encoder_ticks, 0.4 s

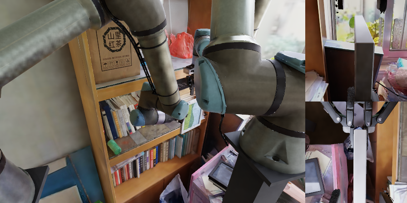R joints 69 -58 124 -156 -91 49, 496 -358 549, 0 0 -100, 94 34 0, 46. L joints 32 -24 91 -48 101 4, 473 -293 448, 33 -89 -31, -94 -35 0, 17. Camera -234 60 967, 84 -21 -49, -24 -97 0
2827,1389,3457,274,1017,2609,46,2411,1774,3080,1499,3194,2098,17

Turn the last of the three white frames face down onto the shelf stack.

2828,1389,3457,274,1017,2609,45,2411,1773,3079,1499,3194,2098,0
